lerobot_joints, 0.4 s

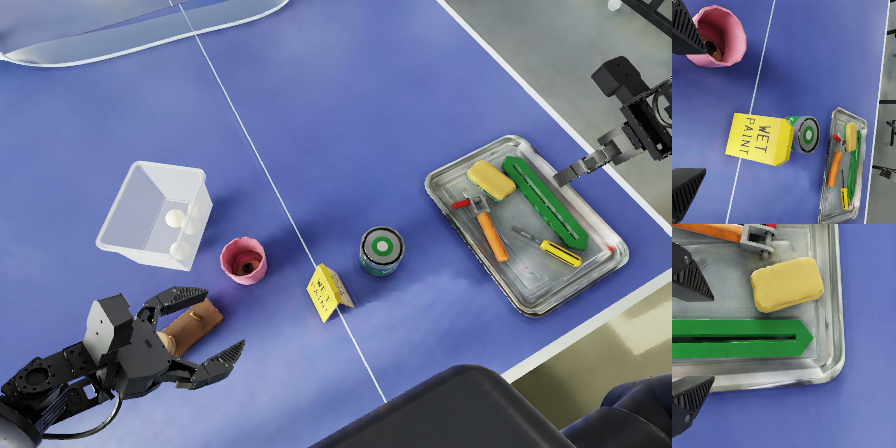R joints -88 -105 83 -100 -81 79 13, 300 -614 118, 18 0 -98, -1 -100 -1, 71. L joints -30 84 -38 -137 61 32 -29, 334 103 156, 18 -75 -64, -97 -25 2, 99. Camera 145 5 756, 39 -20 -90, -45 -89 0
{"right_j1.pos": -88.5, "right_j2.pos": -105.0, "right_j3.pos": 82.9, "right_j4.pos": -99.8, "right_j5.pos": -81.4, "right_j6.pos": 79.0, "right_j7.pos": 12.8, "right_grip.pos": 66, "left_j1.pos": -29.8, "left_j2.pos": 84.2, "left_j3.pos": -38.0, "left_j4.pos": -137.3, "left_j5.pos": 60.5, "left_j6.pos": 31.8, "left_j7.pos": -29.2, "left_grip.pos": 92}

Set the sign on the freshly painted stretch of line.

{"done": true}
